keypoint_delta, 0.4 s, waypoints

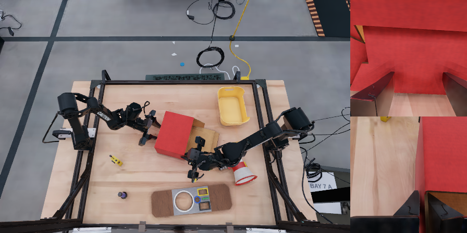R 23 943 223, -77 60 23, 24 -8 97, 3. L -87 991 351, 86 45 -23, -26 -1 -97, 49. Camera 1032, -1 91 41, 100 2 0

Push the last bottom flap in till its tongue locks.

R502501508499500496496502488 L460470511505516550480515455
